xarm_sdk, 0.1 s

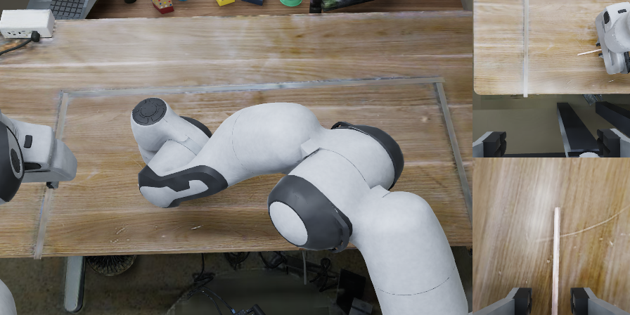R 491 204 42, 0 -1 -100, 98 21 0, 31. L 329 405 364, -1 -1 -100, 0 -100 1, 78. Camera -33 59 1137, 46 -2 -89, -4 -100 0
right.set_servo_cartesian([490.8, 203.9, 41.7, -179.8, 0.3, 102.4])
right.set_gripper_position(338)
left.set_servo_cartesian([328.9, 404.8, 363.6, 179.6, 0.3, 0.0])
left.set_gripper_position(850)

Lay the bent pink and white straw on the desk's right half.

right.set_servo_cartesian([492.9, 203.2, 27.9, -179.9, -0.1, 101.5])
right.set_gripper_position(351)
left.set_servo_cartesian([329.1, 404.7, 363.6, 179.7, 0.4, 0.0])
